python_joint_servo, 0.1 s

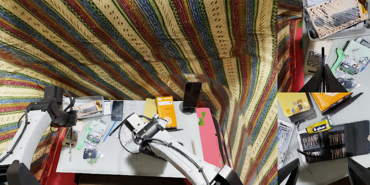R joints 38 92 65 -59 14 67, 252 -102 89, 19 -15 -97, -50 -87 3, 81. L joints 2 101 77 -56 1 3, 362 263 98, 19 -1 -98, -1 -100 1, 5. Camera 64 -49 847, 50 -1 -87, -6 -100 -3
right.servo_j([0.670, 1.607, 1.137, -1.036, 0.240, 1.176])
right.gripper.move(0.081)
left.servo_j([0.043, 1.756, 1.348, -0.975, 0.016, 0.049])
left.gripper.move(0.005)

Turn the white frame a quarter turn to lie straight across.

right.servo_j([0.761, 1.769, 1.326, -1.098, 0.319, 1.419])
left.gripper.move(0.000)
